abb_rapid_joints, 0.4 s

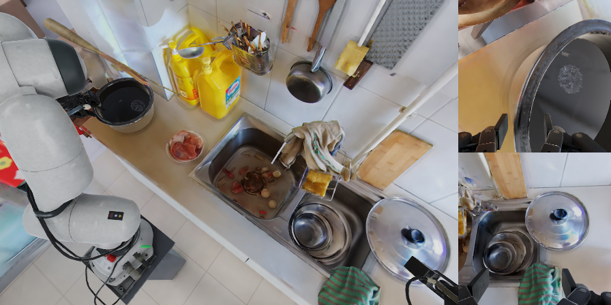R joints -3 -64 -10 -163 -6 127 -6, 346 -375 389, 47 0 -88, -3 -100 -2, 88. L joints 33 26 38 -122 -56 121 48, 281 770 98, 44 -25 -86, 75 -43 50, 48. Camera 98 -40 958, 36 27 -89, 59 -81 0
T_ROB_R: MoveAbsJ [-2.7,-64.0,-10.2,-163.1,-5.6,127.0,-5.5], vmax, fine, tool0;
T_ROB_R: g_MoveTo 88.5;
T_ROB_L: MoveAbsJ [32.9,25.9,38.1,-122.1,-55.9,120.7,47.8], vmax, fine, tool0;
T_ROB_L: g_MoveTo 47.8;

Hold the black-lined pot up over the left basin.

T_ROB_R: g_MoveTo 89.2;
T_ROB_L: MoveAbsJ [33.0,25.9,38.1,-121.9,-55.9,120.7,47.8], vmax, fine, tool0;
T_ROB_L: g_MoveTo 0.0;
